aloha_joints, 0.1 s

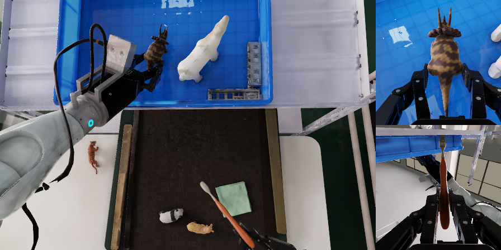R joints 16 -48 -47 68 14 -63 99, 351 -55 349, 68 73 9, -73 68 -8, 13. L joints -106 57 89 -62 113 31 -108, 740 173 358, 76 -25 -59, -36 -93 -7, 47. Camera 446 8 895, 23 11 -97, 7 -99 -10
[-1.847, 0.995, 1.556, -1.079, 1.967, 0.535, -1.889, 0.48, 0.280, -0.839, -0.818, 1.192, 0.245, -1.104, 1.735, 0.13]

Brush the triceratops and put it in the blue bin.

[-1.835, 1.003, 1.557, -1.067, 1.971, 0.518, -1.887, 0.02, 0.280, -0.839, -0.818, 1.192, 0.245, -1.104, 1.735, 0.00]
